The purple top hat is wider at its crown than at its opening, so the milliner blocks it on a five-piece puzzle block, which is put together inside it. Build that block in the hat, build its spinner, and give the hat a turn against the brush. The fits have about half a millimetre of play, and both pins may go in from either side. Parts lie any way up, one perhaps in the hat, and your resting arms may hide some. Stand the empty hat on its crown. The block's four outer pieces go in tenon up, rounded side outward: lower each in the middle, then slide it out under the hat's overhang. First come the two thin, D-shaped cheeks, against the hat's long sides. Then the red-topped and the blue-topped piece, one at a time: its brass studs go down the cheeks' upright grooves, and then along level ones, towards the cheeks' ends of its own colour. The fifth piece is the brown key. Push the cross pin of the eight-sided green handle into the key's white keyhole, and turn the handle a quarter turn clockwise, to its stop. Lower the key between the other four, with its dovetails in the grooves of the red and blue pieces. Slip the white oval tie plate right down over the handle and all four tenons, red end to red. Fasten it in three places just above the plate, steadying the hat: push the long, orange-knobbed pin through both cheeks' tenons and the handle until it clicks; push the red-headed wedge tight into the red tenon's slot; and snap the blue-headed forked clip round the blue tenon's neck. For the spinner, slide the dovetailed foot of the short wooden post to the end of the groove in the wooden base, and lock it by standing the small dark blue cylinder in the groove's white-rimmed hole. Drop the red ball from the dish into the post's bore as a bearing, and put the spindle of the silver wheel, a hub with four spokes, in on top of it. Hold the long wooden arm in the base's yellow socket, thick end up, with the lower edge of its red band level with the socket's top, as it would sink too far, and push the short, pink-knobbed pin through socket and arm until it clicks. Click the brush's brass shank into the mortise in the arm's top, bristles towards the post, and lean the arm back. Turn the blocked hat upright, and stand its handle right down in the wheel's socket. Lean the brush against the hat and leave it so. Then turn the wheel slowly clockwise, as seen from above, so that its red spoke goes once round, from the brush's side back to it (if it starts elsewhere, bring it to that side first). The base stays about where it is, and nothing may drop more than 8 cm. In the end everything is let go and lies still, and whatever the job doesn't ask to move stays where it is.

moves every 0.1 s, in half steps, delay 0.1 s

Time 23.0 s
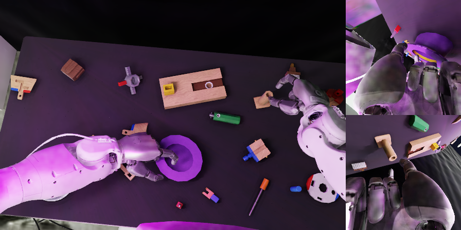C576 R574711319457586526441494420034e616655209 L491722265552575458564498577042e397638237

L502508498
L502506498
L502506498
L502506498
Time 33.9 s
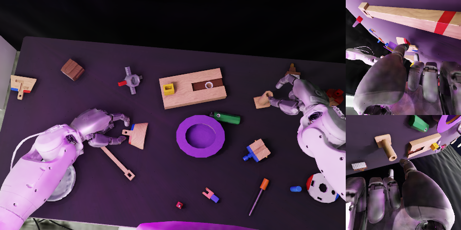C576 R574711319457586526441494420034e616655209 L458734295565575490517498598031e395667209

L504510500
L502508500
L502504500
L502502500500500498488
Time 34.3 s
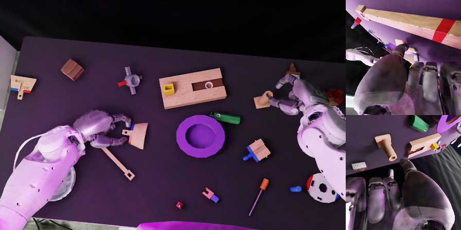C576 R574711319457586526441494420034e616655209 L458736295565575490517498598031e396668209

L500502500500500500488
L500500500500500500478
L500500500500500500483
L500500500500500500490
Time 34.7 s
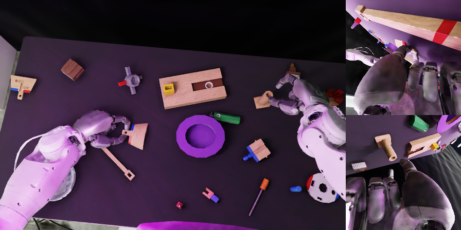C576 R574711319457586526441494420034e616655209 L459736295565575490518498598013e396668209

L500500500500500500490
L500500500500500500490
L500492500
L500484500
L498478500
L500474500
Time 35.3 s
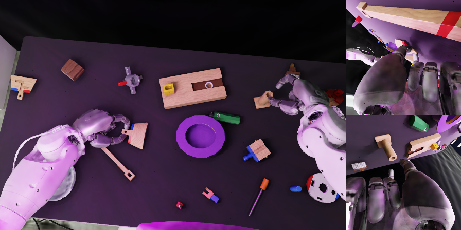C576 R574711319457586526441494420034e616655209 L459733295565575490518498598013e395667209

L500472500
L498474500e484478502
L498474500e484478504
L498480500
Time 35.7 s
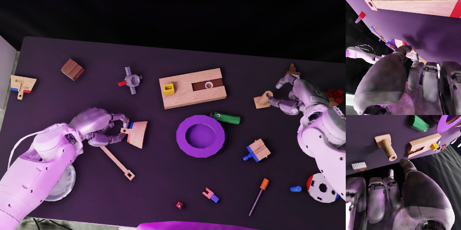C576 R574711319457586526441494420035e616655209 L459728295565575490518498598013e393664209

L500492500
hold
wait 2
L506498499e502500502
L524496501502504500490e505504510
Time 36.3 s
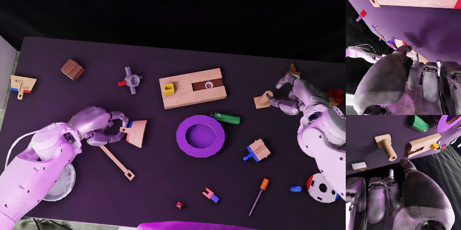C576 R574711319457586526441494420035e616655209 L459726295565575490517498598013e392663210

L549492503504510500490e512508521
L573484504506514501490e517510530
L595478504508516503490e522510540
L611470500510520503490e527508547
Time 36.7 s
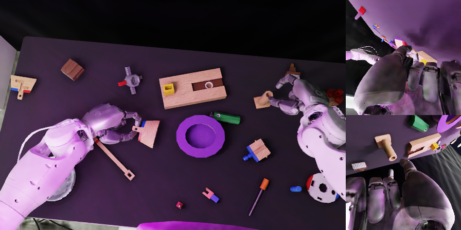C576 R574711319457586526441494420035e616655209 L471724295564576487525495597013e395664214

L624462495513524505490e532504557
L632456490517528508490e537498566
L635450483521532510490e540490572
L632448474525532511490e542480576
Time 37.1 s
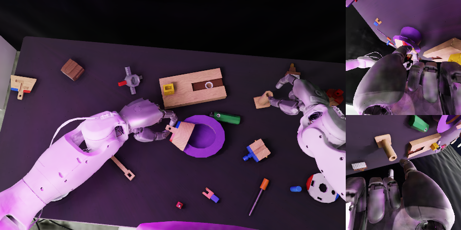C576 R574711319457586526441494420035e616655209 L501714293556582484547485587013e403663228

L625448466530534515490e544468576
L613450462534534518490e549458577
L598454457536532520490e548448573
L580464455539532522490e548438569
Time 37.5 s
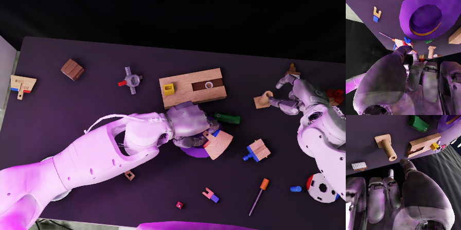C576 R574711319457586526441494420035e616655209 L523705286543590491566475571013e412656242

L560472459541532524490e547428561
L542480465541528526491e546422553
L525486473541524524491e543420544
L510492483541522524491e540420534
